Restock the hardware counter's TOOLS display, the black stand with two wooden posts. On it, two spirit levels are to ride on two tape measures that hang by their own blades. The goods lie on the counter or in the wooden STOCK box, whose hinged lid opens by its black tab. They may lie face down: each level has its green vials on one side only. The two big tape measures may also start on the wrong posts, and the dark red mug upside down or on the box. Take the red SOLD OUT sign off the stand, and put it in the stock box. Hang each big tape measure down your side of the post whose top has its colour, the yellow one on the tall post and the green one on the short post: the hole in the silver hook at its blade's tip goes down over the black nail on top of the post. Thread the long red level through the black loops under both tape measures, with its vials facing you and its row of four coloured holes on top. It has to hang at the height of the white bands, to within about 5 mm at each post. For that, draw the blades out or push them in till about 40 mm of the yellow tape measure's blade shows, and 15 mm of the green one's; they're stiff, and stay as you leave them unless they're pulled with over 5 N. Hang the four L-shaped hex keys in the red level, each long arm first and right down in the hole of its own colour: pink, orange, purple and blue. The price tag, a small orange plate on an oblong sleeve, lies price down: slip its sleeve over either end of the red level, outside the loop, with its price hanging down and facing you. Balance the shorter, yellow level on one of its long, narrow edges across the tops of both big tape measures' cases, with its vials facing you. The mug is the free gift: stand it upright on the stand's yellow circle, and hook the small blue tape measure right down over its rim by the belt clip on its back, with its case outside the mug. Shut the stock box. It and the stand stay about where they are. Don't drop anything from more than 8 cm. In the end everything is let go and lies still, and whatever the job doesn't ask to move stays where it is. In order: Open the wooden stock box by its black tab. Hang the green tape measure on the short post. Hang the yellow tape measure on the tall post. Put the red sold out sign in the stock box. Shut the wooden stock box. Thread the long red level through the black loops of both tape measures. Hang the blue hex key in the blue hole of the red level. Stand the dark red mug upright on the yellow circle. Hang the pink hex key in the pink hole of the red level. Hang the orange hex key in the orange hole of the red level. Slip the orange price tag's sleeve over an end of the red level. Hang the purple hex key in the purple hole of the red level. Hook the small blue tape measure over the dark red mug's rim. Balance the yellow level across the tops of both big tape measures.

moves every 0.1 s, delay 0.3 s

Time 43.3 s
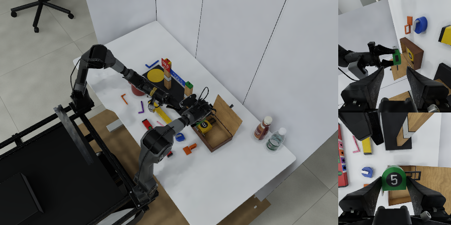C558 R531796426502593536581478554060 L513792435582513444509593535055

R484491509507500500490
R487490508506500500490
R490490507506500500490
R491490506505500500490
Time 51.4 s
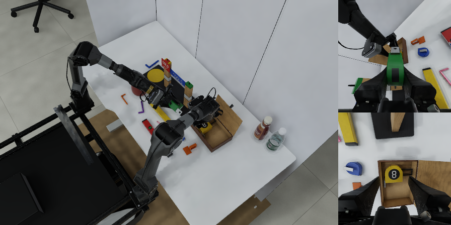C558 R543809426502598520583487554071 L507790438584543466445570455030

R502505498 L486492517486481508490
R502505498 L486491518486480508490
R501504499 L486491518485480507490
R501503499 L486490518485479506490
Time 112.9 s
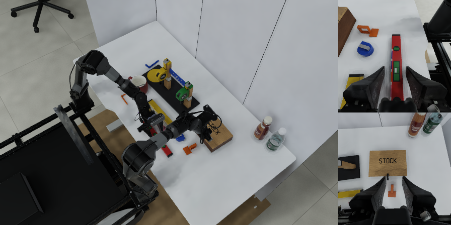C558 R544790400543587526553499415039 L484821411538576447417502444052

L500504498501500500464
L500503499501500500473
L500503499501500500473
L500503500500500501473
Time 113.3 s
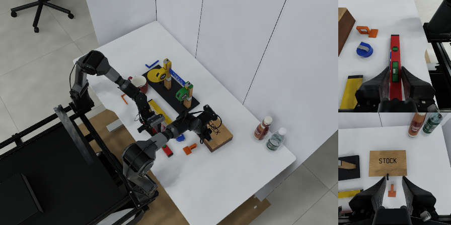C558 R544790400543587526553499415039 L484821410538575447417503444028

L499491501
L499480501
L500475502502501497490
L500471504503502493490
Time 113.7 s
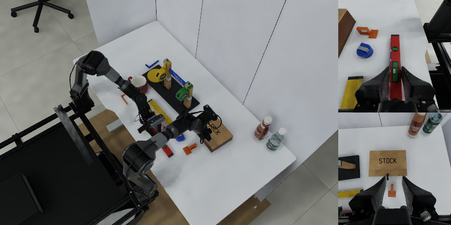C558 R544790400543587526553499415039 L485821410539576447417503444028

L503472506506503486490
L505477508508504482490
L507482511510504479490
L507483513512504478490
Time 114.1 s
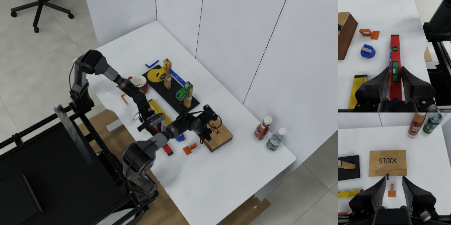C558 R544790400543587526553499415039 L485816411541576450416509446028

L506481513513504478490
L506479513512504477490
L505477513513504477490
L505477514513505477490
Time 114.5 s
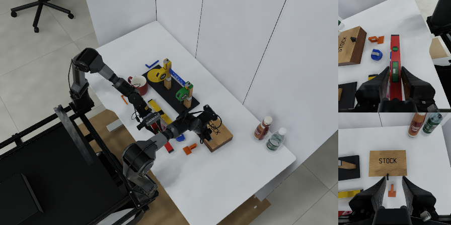C558 R544790400543587526553499415039 L487814415554573457418533453028

L504475514513503478490
L504474515513503478490
L504473516514504478490
L504472516514504478490
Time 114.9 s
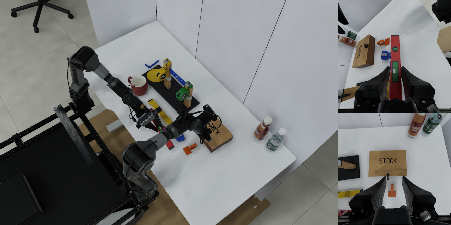C558 R544790400543587526553499415039 L488810419567565464426557465028

L506471518514503477490
L508470520514502477490
R488501500502492501500 L512469523513502476490
R476502500503485502500 L514468525513503476490
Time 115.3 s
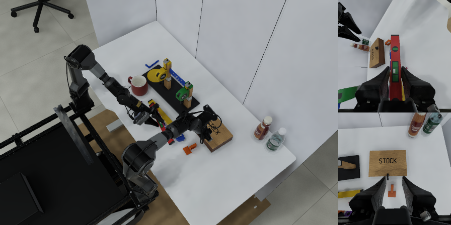C558 R544790400543587526553499415039 L490804424579554471440578481028

R466504501504479503500 L515468525511505476490
R465505501505478504500 L514468523508507477490
R465504501506478503500 L510472517505511480490
R465504500506478503500 L506477511503515482490
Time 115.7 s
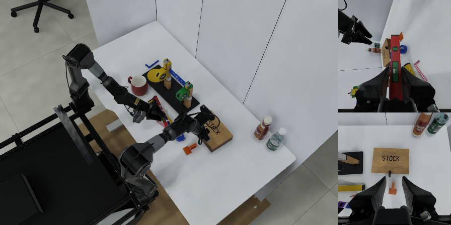C558 R538790400538587533564501423039 L493799429587541473456590496028

R464504500505477503500 L498485504501519486490
R463505499504477504500 L491492499500521490490
R462505499504477504500 L482501495499523495490
R461505499505477504500 L477506494498523499490
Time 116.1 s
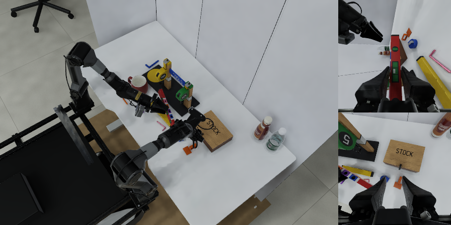C558 R526790401525585547581508442039 L497793434588526461474596506028

R461505499505477505500 L482503495498516500490
R461505499505477505500 L489499497498508500490
R463505499505479504500 L496495500498502499490
R468504499504482504500 L499494502
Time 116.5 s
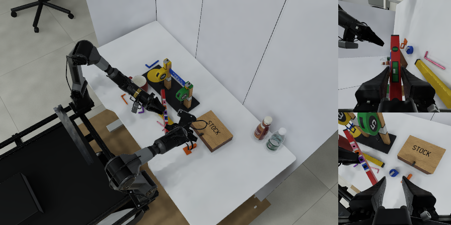C558 R513791402506583556594514468039 L491796432576525440479597513028

R473503499503485504500 L499494503
R482503500502490503500 L499494503
R485503500502492503500 L499494502
R486503499502493503500 L500495502
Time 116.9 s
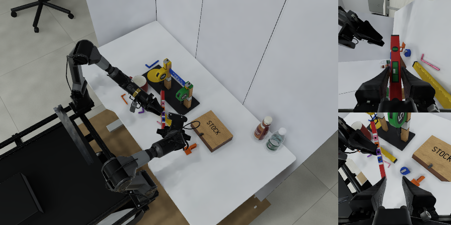C558 R504791403494580559598517487039 L490796431576524439479597513028

R486503499502493503500 L500495502
R486503499502494503500 L500496501
R487503500502494503500 L500497500
R487502500502494503500
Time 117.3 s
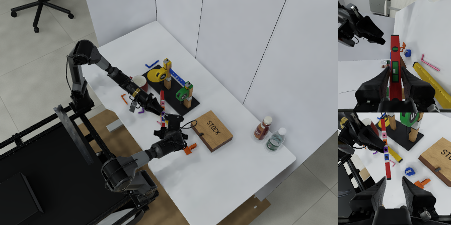C558 R500791403488579560598518495039 L490796432576524439479597511028

R487502500502494503500
R490502500501496503500
R492502500501497503500
R494502500
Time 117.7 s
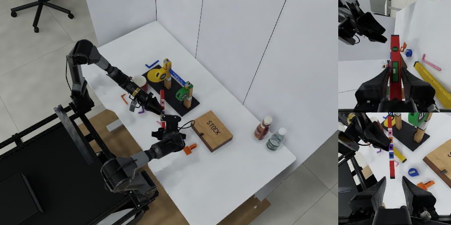C558 R497791403484578560598519502039 L490795432576523439479597511028

R495502500
R496502500
R496503500
R497502500
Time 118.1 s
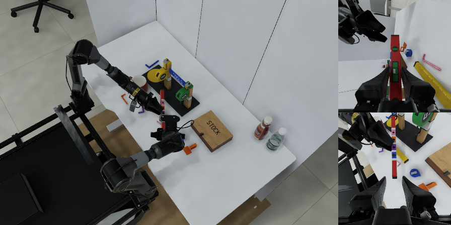C558 R496791403483578560598519504039 L490795432576523439479597511028

R499502500
hold
hold
hold
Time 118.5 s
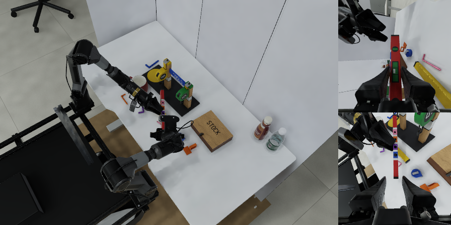C558 R495792403481577561598521505039 L490795432576523439479597511028

hold
R500507503
R501513506
R502511506
R503511508
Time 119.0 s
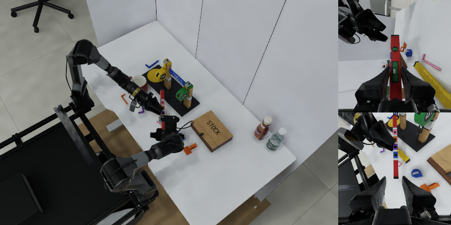C558 R495792403480577561598521505039 L490795432576523439479597511028

R502510508
R502507507
R501507507
R501506507
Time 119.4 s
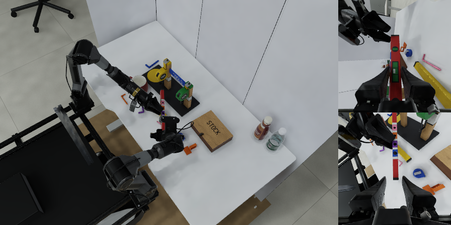C558 R494796405479577560597523505039 L490795432576523439479597511028

R501507507
R501506507
R500507507
R500507507
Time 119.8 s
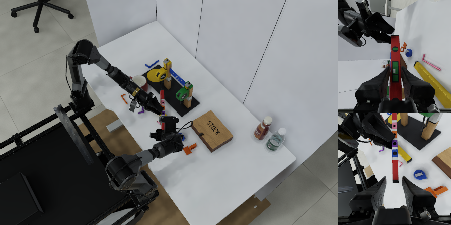C558 R494799406479577560597523505039 L490795432576523439479597511028

R501505505
R502502504
R502500503
R502500502
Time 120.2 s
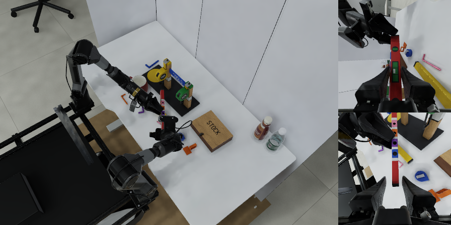C558 R493801408479577560597523505039 L490795432576523439479597511028

R502500502
R503500502
R502500501501500499460
R501500501501500500460
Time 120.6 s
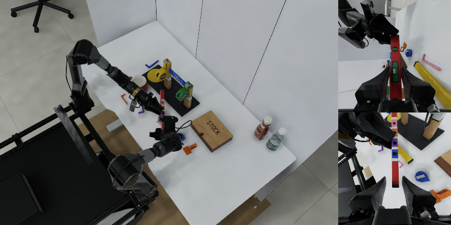C558 R493801408479577560597522505039 L490795432576523439479597511028

R500500501500500500476
R500500500500500500486
R500500500500500500486
R500500500500500501486
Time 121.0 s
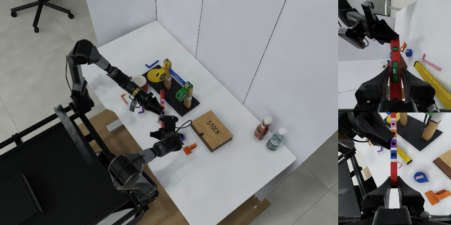C558 R494801409480577561598522505015 L490795432576523439480597511028

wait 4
L500500500500501500517
L500500500500501500517
L500500500500500500513
hold
hold
hold
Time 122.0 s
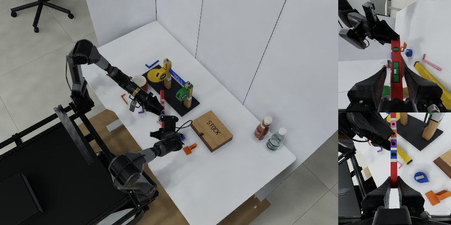C558 R494801409480577560597522505015 L490795432576523439480597511043

L489498509
L477495518
L479497515
L482498513497499503500
L485498512494496505500
R508498487499500494490 L489498511490493507500
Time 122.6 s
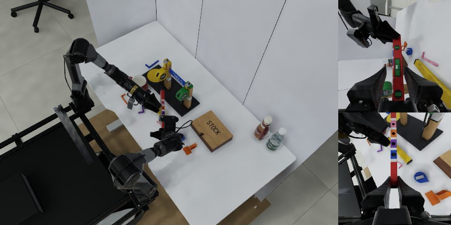C558 R494801409480577560597522505015 L486792436577522440481598511043

R516498474498499488490 L495499509488491508500
R518499469498498485490 L500500507489491508500
R518501465496497484490 L501501508489490509500
R519501463496497483490 L501503507488489510500
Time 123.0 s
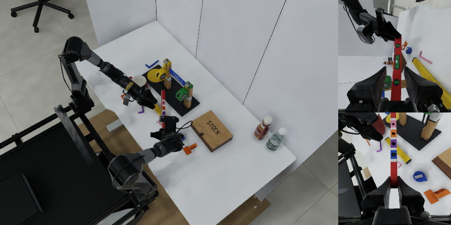C558 R497800406484578561598518503015 L483791439579520442476597501043

R517501466496498485490 L500505505489490509500
R520502467496497485490 L499505506488490510500
R523502467496496485490 L499505507486489510500
R519502474497496488490 L498505505489491509500
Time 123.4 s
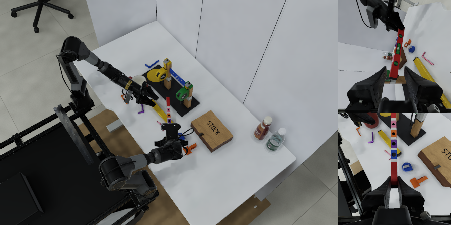C558 R504799394497581558600500504015 L484789442584519449470594486043

R523502481497495492490 L498506506487491509500
R530502487497494495490 L498506507485490510500
R538501491498493496490 L498506508483488511500
R541503494498493498490 L498506509482487512500
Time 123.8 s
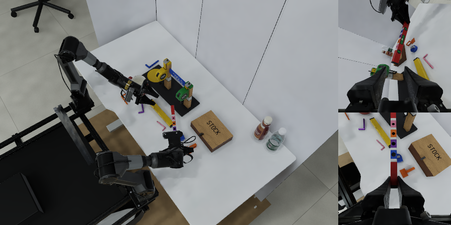C558 R511799386507582556599486507015 L484789444588519456466589470043

R537503500498492499490 L497506509481488512500
R533503506498492500490 L497507509481488512500
R528502511498492500490 L497507509481488512500
R525502514498491501490 L498506509481488512500
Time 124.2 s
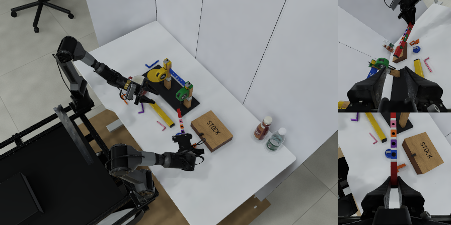C558 R523800384505583555598485515015 L484789448591520465463577448043

R523503515498491501490 L498506509480488511500
R522503516498491501490 L498506508480489511500
R519503515498491501490 L498504507480489510500
R516503514498491502490 L498504506482491509500
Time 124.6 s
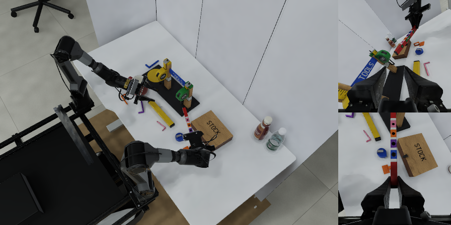C558 R533800388500584554596485523015 L484789451594523473465560428043

R511503510498493502490 L499503504486493507500
R506503510499494502490 L499502503486493506500
R502502510499495502490 L499501503486493506500
R500502509499495502490 L499501502487494506500
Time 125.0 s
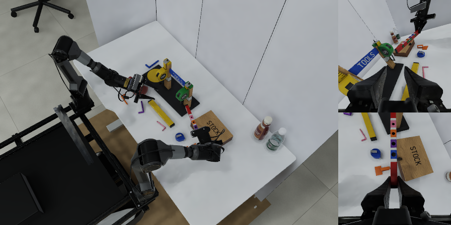C558 R540800392495585553594486531015 L483790453594527479469541414043

R499502509499496503490 L499501501488494505500
R500502509498496503490 L499501501488494505500
R500502509498496503490 L499501501488494505500
R499502507499497502490 L499502500490496505500
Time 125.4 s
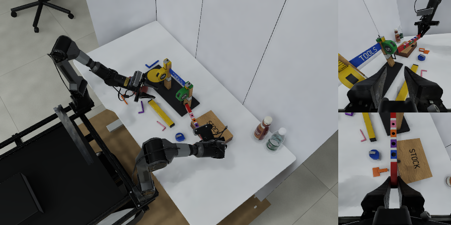C558 R541801396491584553593488535015 L483790455594529483476525406043

R498502504 L498502500487495505500
R498502502 L498502500484493506500
R498502502 L498501500488495505500
R498502502 L499502499493497504500
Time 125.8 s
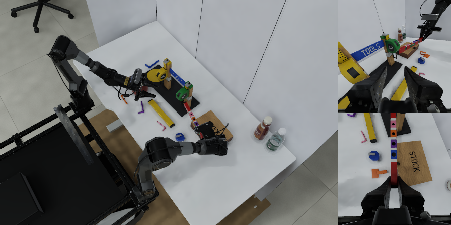C558 R541801397489585552592489538015 L482790455594530486481513403043

R499501501 L499502498498500502500
L499502497
L499502497
L499502497
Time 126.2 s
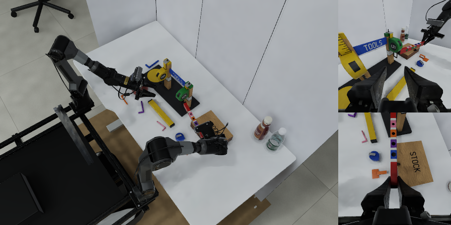C558 R541801398488585552592490539015 L482790456594532488486502401043

L499502497
L499501498
L500501499
hold
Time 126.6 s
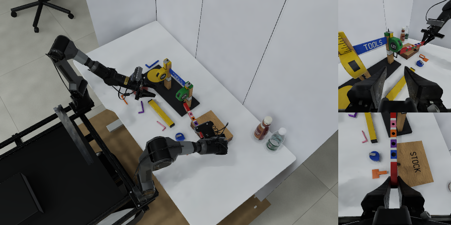C558 R541801398488585552592490539015 L482790456594533487486502401043

hold
R498500502
R497500504
R496500506
R495500506
R496500506
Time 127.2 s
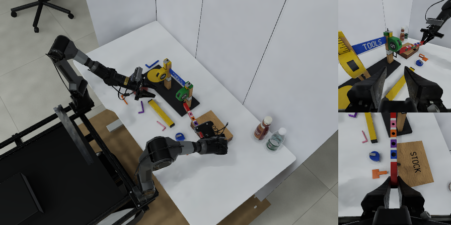C558 R540801398487585552592490539015 L482790455594533487485502401043

R496501506
R498500504
R499500502
hold
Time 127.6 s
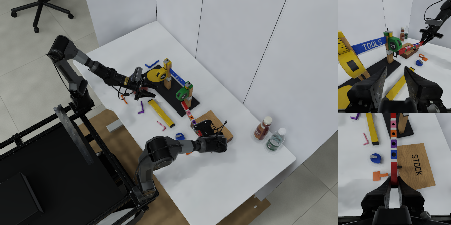C558 R539802401486585551591492540015 L482790455594533487485502401043

hold
hold
hold
hold
hold
